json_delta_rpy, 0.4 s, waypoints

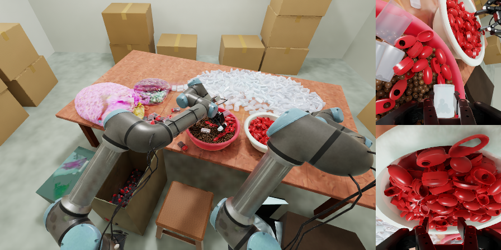R 647 -538 138, 40 57 -71, -82 58 0, 54. L 650 -232 124, -40 -58 -71, -60 -42 69, 35. Camera -129 -55 952, 69 3 -73, 4 -100 0

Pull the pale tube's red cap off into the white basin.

{"right": {"position": {"x": 0.3, "y": -1.4, "z": 2.5}, "rotation": {"roll": -0.1, "pitch": -0.4, "yaw": -0.1}, "grip": 0.63}, "left": {"position": {"x": -1.3, "y": -0.4, "z": -3.9}, "rotation": {"roll": 28.9, "pitch": 20.0, "yaw": 41.4}, "grip": 0.18}}
